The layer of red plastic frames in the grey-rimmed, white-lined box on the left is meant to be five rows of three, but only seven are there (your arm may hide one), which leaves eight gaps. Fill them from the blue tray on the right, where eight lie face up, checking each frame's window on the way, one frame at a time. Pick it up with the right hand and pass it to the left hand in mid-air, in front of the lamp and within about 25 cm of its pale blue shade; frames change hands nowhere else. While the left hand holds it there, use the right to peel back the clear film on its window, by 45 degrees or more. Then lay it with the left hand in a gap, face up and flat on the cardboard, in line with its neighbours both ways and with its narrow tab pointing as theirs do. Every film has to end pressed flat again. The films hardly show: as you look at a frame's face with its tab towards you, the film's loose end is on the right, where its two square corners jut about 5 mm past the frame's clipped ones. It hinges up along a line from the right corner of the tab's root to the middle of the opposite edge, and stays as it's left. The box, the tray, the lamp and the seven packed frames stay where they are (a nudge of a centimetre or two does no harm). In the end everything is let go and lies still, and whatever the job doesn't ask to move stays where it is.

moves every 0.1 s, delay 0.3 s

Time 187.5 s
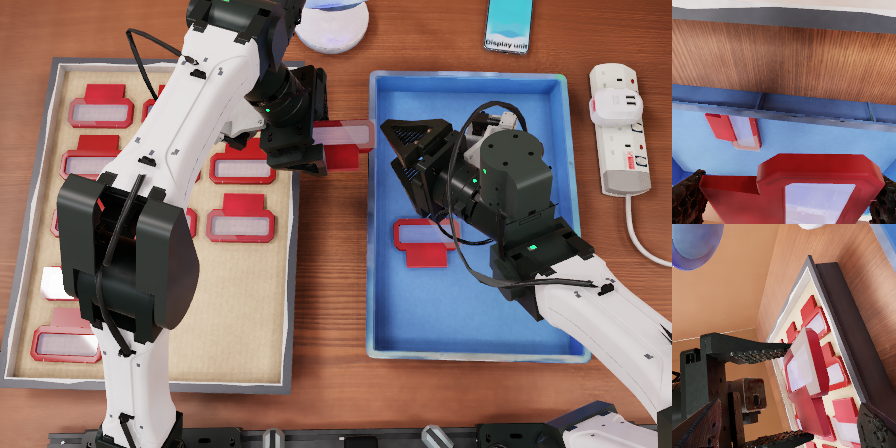C572 R515675337437540567526592470064 L495687339541590486505513599070

R501503499 L502501498
R501504499
R501503499
R501503499
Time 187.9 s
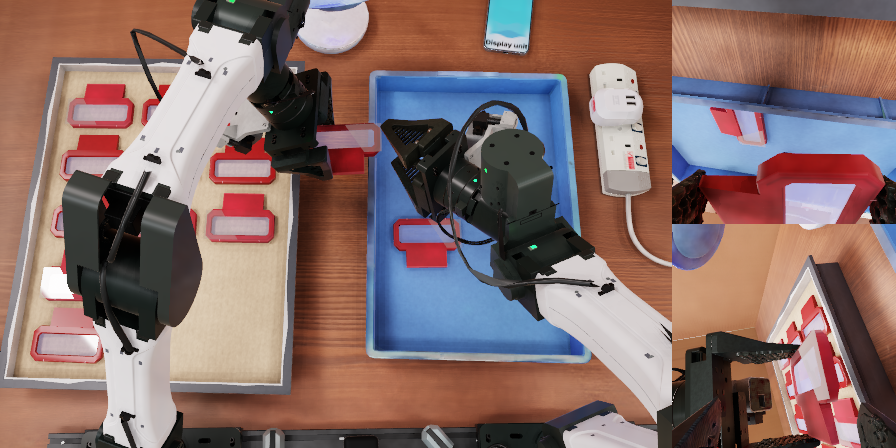C572 R515675337437540567527592471064 L497688337543589483506517598070

R500503499
R500502499
hold
hold
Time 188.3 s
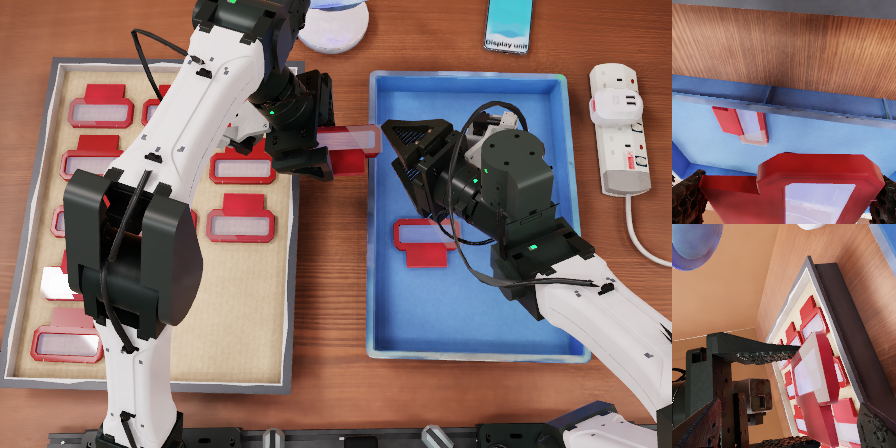C572 R515676336437540567527592470064 L497688337543588482506517598070

hold
R500500500 L502500499
R501500500 L505500497500501500490
L506500497
R502500501500501500500 L506500496500502500490
R502500501 L506500496
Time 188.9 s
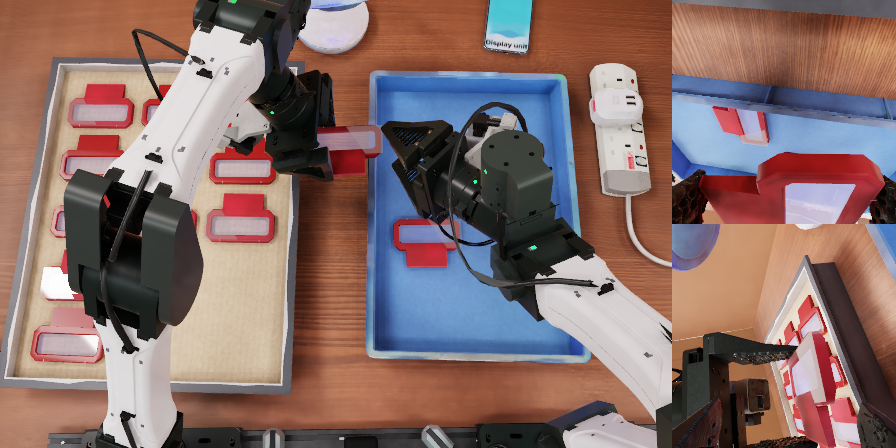C572 R515676336437540567527592470064 L497688337543588482506517598070

R502499502 L505500497
R502499502 L503500498
R502499502
R501499501
